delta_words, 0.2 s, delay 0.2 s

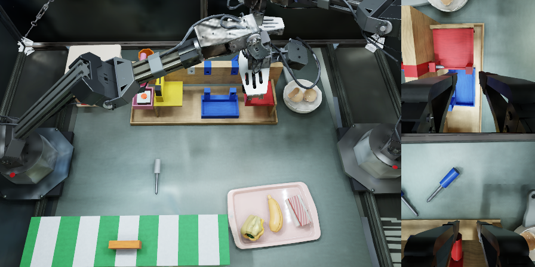R 153 679 598, 0 99 -12, 100 0 0, 24. L 136 610 436, 21 97 10, 1 10 -99, 28. Camera 770, 0 90 44, 100 -1 0

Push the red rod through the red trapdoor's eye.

R up 4 near 6 tipleft 1 close 1 L down 2 tipaway 0
